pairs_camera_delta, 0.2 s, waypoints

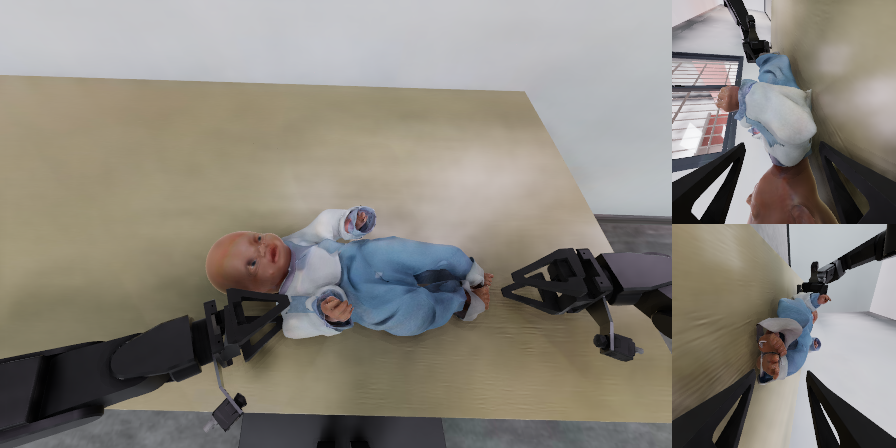R 287 98 410, -97 11 23, -25 -58 -78, 58. L -84 133 380, 89 -22 41, -21 60 77, 85. Base. Camera 465, 1 -50 -87

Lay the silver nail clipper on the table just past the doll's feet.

R: position x=+23 y=-4 z=-6 rotation rx=-7.1 ry=+3.0 rz=+3.7 grip=+1 | L: position x=-7 y=+0 z=-6 rotation rx=+0.2 ry=+0.4 rz=-0.2 grip=+1 | base forward=+0 left=+0 turn_left=+0.0
